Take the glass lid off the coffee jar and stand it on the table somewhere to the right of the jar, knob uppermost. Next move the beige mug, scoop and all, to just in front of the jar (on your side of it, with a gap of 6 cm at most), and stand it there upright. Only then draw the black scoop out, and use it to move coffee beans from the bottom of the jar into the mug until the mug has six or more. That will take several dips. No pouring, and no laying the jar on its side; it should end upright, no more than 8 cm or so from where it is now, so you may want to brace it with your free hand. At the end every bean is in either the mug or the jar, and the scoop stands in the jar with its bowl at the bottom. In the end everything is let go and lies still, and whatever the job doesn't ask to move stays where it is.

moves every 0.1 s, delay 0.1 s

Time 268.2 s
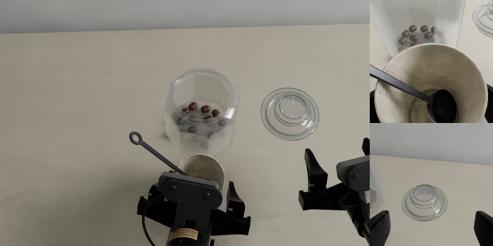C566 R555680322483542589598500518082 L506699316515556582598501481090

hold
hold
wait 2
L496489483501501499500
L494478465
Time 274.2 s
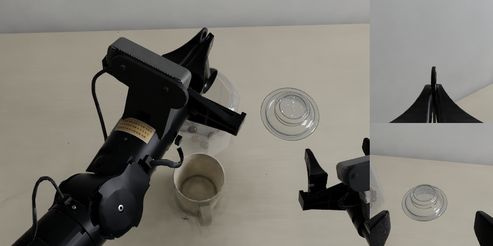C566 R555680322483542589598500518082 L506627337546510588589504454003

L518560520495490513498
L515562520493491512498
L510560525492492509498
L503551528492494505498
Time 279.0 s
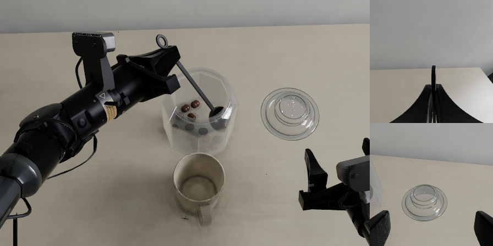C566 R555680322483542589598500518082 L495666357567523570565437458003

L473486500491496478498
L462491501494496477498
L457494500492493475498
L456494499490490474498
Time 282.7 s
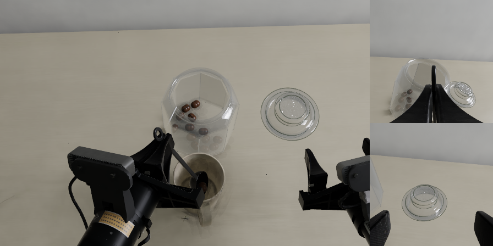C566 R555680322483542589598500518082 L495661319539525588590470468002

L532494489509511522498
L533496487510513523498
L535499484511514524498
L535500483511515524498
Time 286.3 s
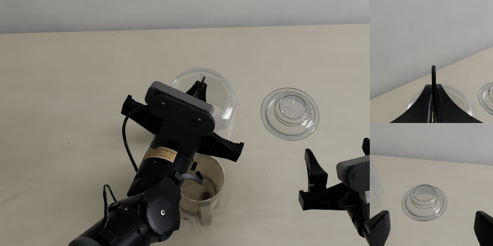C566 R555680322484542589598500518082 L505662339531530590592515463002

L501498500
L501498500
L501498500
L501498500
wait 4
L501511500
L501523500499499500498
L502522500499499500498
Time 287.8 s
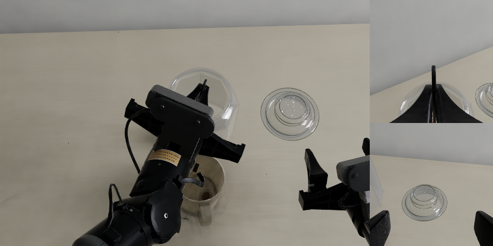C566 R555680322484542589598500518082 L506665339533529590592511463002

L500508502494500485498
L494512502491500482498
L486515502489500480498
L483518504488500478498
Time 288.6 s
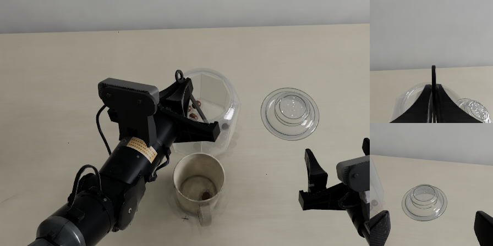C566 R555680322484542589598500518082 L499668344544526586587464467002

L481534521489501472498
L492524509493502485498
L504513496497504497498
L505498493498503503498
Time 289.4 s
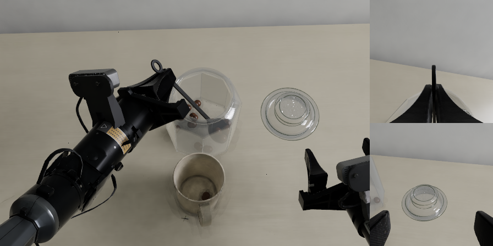C566 R555680322484542589598500518082 L493669349551524583575440472002

L482481504493498478498
L472487506496499478498
L462490507499499477498
L458491507499498476498
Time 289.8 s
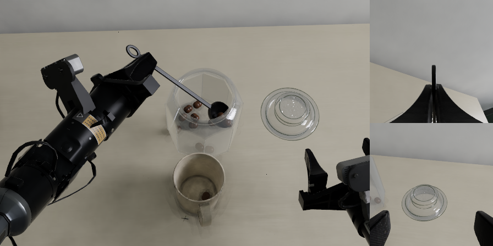C566 R555680322484542589598500518082 L487663351552520583562424479002

L460492506496497476498
L476482506496500481498
L488471506497504485498
L494470486499503490498
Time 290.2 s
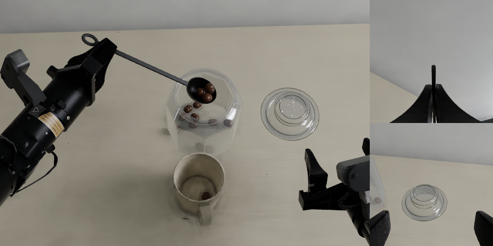C566 R555680322484542589598500518082 L472659355551510586542410485002

L495472465499501492498
L496489447499498495498
L497504439498497496498
L500518442498497500498
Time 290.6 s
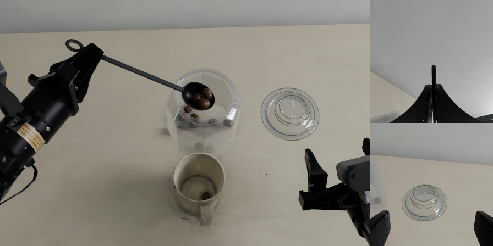C566 R555680322484542589598500518082 L469650344552507585534407487002

L502525449499498502498
L504531462500498506499
L504534472500499508498
L503523484501499506498
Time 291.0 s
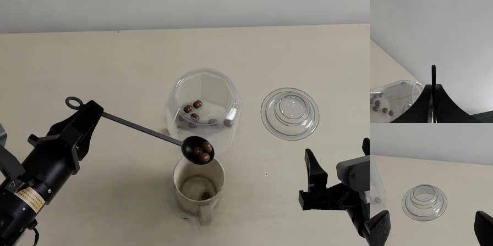C566 R555680322484542589598500518082 L469658328550512586538408491002

L502511492
L502505497
L502504498
L501505498
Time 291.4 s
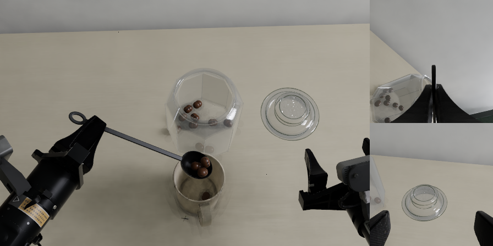C566 R555680322484542589598500518082 L470661326549513586542410490002

L501505498
L501505498
L501503499
hold
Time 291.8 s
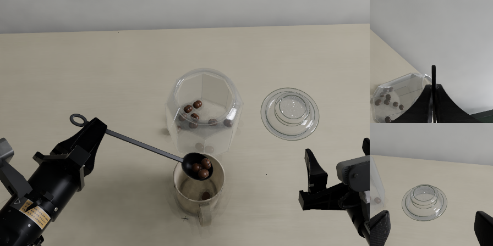C566 R555680322484542589598500518082 L470662325549513586542410490002

hold
hold
L507504498502499509498
L514507497504499519498
L521508495506499527498
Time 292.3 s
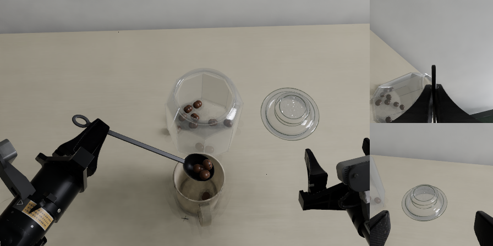C566 R555680322484542589598500518082 L472663325548513587545412488002

L525507495506499531498
L527497495507499531498
L527489496507499529498
L532484494509501529499
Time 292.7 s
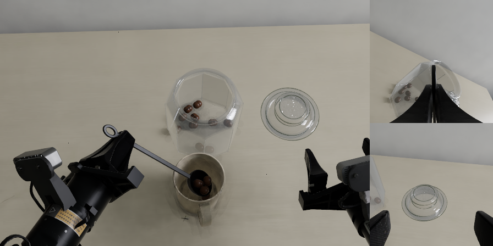C566 R555680322484542589598500518082 L480666322543523588572433482002

L538483492511504531498
L538484491511506530499
L535485491511507527498
L531489491510509524498
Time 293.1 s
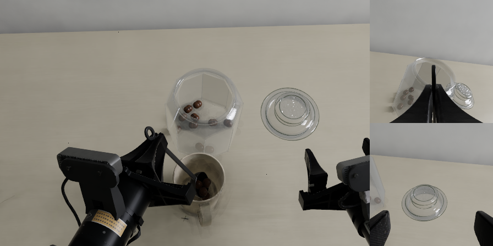C566 R555680322484542589598500518082 L492662319539525589589463472002

L530491491509510522498
L532494489509512522499
L534496487510513523498
L535499484511514524498
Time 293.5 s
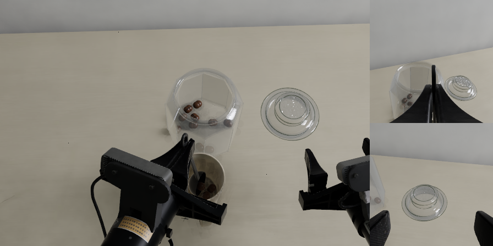C566 R555680322484542589598500518082 L502659316543525587590491458002

L536501483511515524498
L534503482511515524498
L533505481510515523498
L522503487507510515499
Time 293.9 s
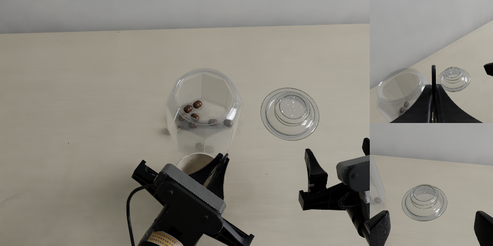C566 R555680322484542589598500518082 L513661310550527583580522445002

L512501493503506507498
L494477502497503493499
L482454506494502483498
L474435509494501478498
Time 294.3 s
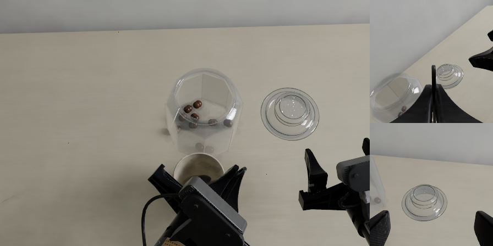C566 R555680322484542589598500518082 L516659308554528580575528440002

L470427510495500477498
L475428511499499481498
L480429513502499485498
L487445528504496490498
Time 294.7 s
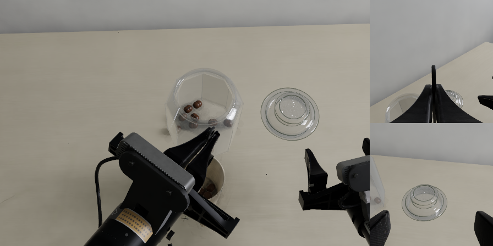C566 R555680322484542589598500518082 L507638312558518580580507441002

L492460542504493493498
L497479556502490496498
L499494565500488498498
L505517553499489503498
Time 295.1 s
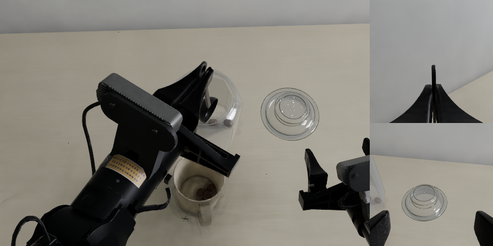C566 R555680322484542589598500518082 L506625326552509585585503448002

L509533538498490507498
L512548523496491511498
L515555514495491512498
L508554514494492510498
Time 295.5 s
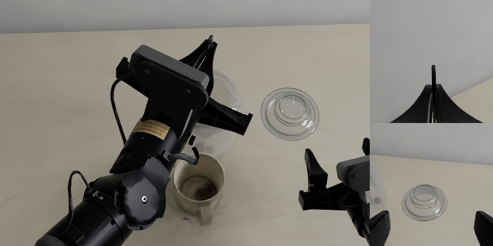C566 R555680322484542589598500518082 L508639339540516590590510458002

L499550517493492507498
L492542518493494503498
L490535517494495502498
L491518512497497500498
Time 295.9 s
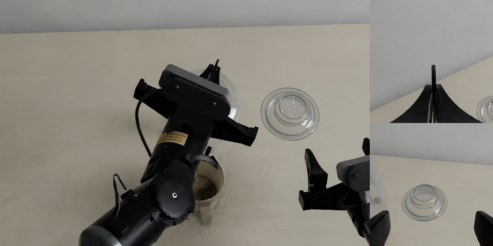C566 R555680322484542589598500518082 L509658343531528591592516464002

L494504508
L498494504
L499491503
L499491503
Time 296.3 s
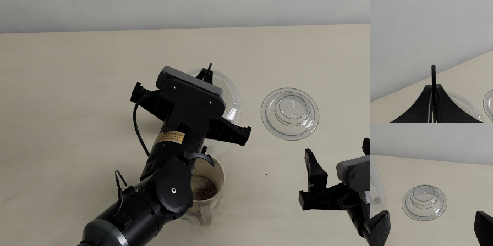C566 R555680322484542589598500518082 L507663345528531591593516466002

L499491503
L500492503
L500494502
L501496501
L501498500
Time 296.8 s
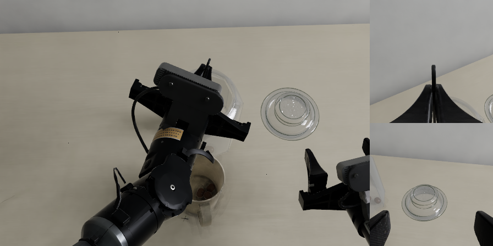C566 R555680322484542589598500518082 L507662346528530591593515466002

L501499499
L501499499
hold
hold
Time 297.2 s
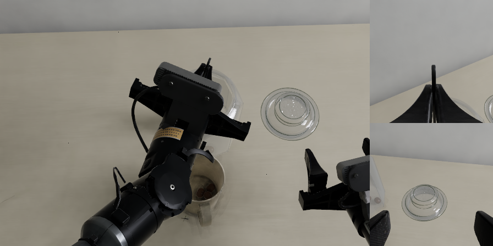C566 R555680322484542589598500518082 L507662346529529591593515466002

hold
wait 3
L500512500
L500524500499499500498
L501523499
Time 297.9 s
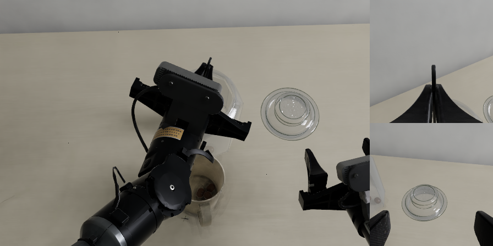C566 R555680322484542589598500518082 L507661346529529591593514466002

L501520499499500501498
L506511500499500497498
L511506501498501492498
L512505505496501487498
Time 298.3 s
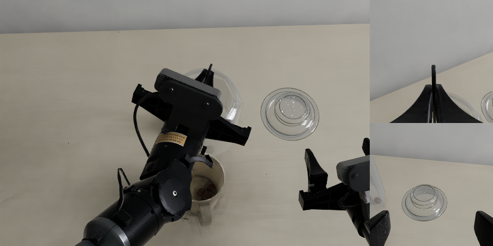C566 R555680322484542589598500518082 L508665345530529591593512465002

L511505508495502484498
L505506514493502481498
L497508521491502479498
L489512514490501477498
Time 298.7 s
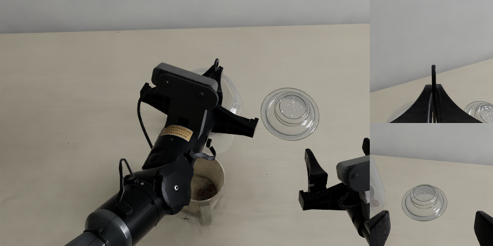C566 R555680322484542589598500518082 L511665348537528588593492463002

L484515504489500476498
L478520496489499474498
L473524494488499473498
L471531493489500472498
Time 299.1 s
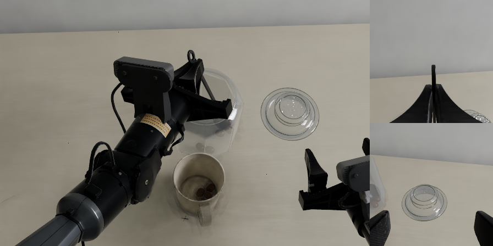C566 R555680322484542589598500518082 L503668351542526587588464468002

L471536492489501472498
L488525494493503484498
L504513496497504496498
L508497498498503503498
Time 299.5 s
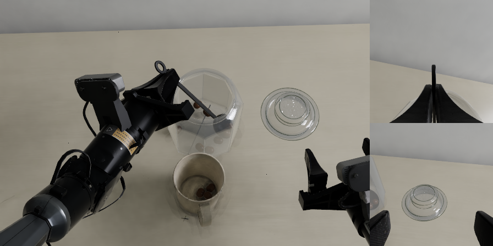C566 R555680322484542589598500518082 L495673350549521585576441471002

L508484499498502503498
L499476502495501494498
L492470506495499484498
L486473506494498479498
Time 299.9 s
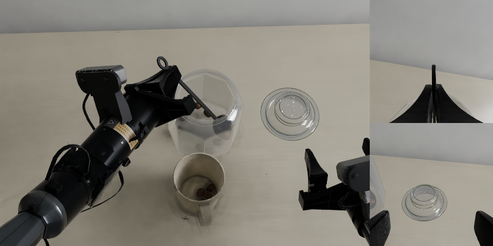C566 R555680322484542589598500518082 L495669351550525583575440473002

L482477504494498478498
L471482503497499477498
L460486501501499476498
L456490501499498476498
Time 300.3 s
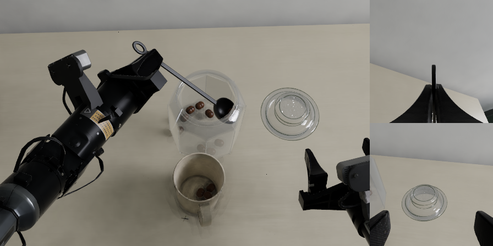C566 R555680322484542589598500518082 L489663353551520584562424480002

L458490501497497476498
L474476503497501480498
L488464505499504485498
L494464486500504490498
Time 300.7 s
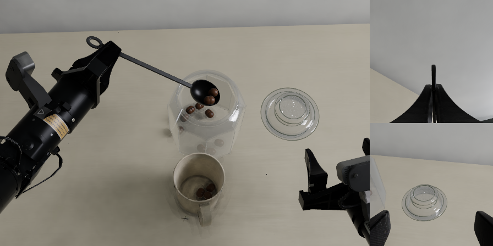C566 R555680322484542589598500518082 L473659355551510585540409487002

L494469466500501492498
L494488448499498495498
L495504440499497496498
L498517444499497500498
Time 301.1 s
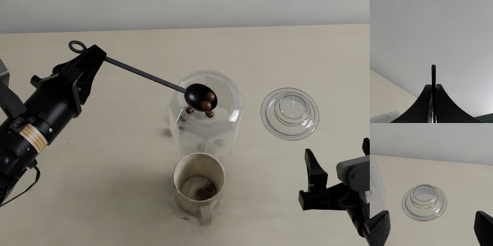C566 R555680322484542589598500518082 L470650344552508585534407488002

L500523450500497502498
L502528463500498505498
L503532473501499508498
L503521485501499506498
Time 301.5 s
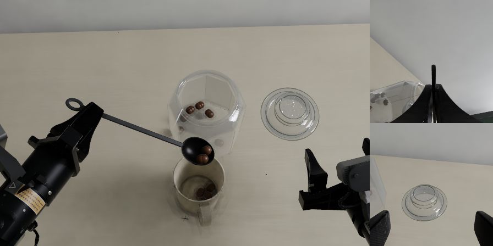C566 R555680322484542589598500518082 L469659328550513586538408492002

L502510493502499503498
L502503498
L502502499
L502502499
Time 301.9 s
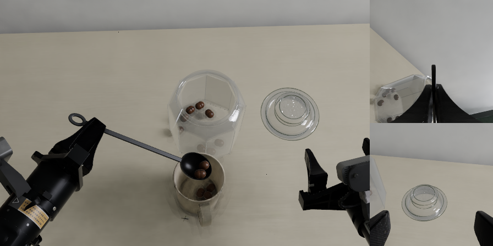C566 R555680322484542589598500518082 L470662325549514586542410491002

L502503499
L501503500
L501503500
hold
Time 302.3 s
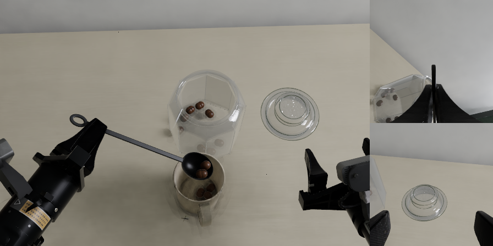C566 R555680322484542589598500518082 L470662325549513586542410490002

hold
hold
hold
L506503498502500509498
L513507497504499518498
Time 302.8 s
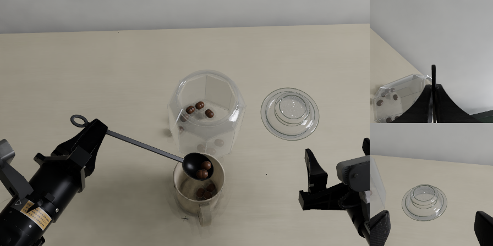C566 R555680322484542589598500518082 L470662325548513586542410490002

L521508495506499527498
L525506494506499531498
L526498495507499530498
L526490496507499528498
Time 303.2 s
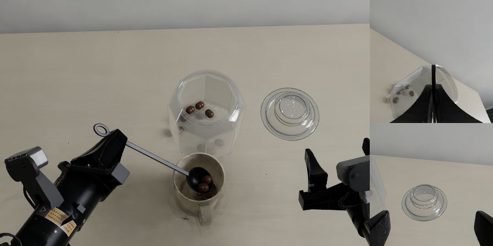C566 R555680322484542589598500518082 L478666322544521587566426484002

L531485495509501528498
L536483493510503530498
L537483492511505529498
L535484491511507527498
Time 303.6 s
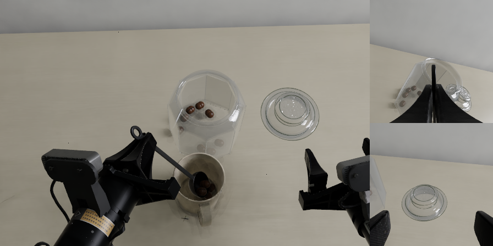C566 R555680322484542589598500518082 L489664320539525588585454476002

L531487491510508524498
L530490491509510522498
L531494489509511522498
L533496488510513523498
